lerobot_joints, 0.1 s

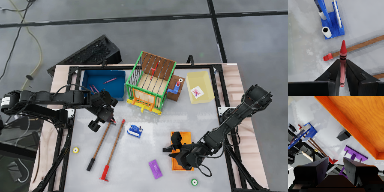R joints 43 88 41 2 33 -15, -174 -118 88, 1 78 -63, -74 -42 -53, 34. L joints 7 68 44 -38 17 39, -14 175 113, -23 -50 -84, -82 56 -11, 6. Camera -277 -1 1026, 40 1 -92, -1 -100 -1
{"right_j1.pos": 42.5, "right_j2.pos": 87.9, "right_j3.pos": 40.7, "right_j4.pos": 2.3, "right_j5.pos": 33.2, "right_j6.pos": -15.0, "right_grip.pos": 42, "left_j1.pos": 7.3, "left_j2.pos": 67.9, "left_j3.pos": 44.0, "left_j4.pos": -37.6, "left_j5.pos": 16.7, "left_j6.pos": 38.8, "left_grip.pos": 8}

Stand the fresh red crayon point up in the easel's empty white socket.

{"right_j1.pos": 49.0, "right_j2.pos": 90.9, "right_j3.pos": 52.1, "right_j4.pos": -20.5, "right_j5.pos": 30.1, "right_j6.pos": -20.9, "right_grip.pos": 53, "left_j1.pos": 11.1, "left_j2.pos": 68.7, "left_j3.pos": 35.1, "left_j4.pos": -11.2, "left_j5.pos": 27.3, "left_j6.pos": 29.1, "left_grip.pos": 0}
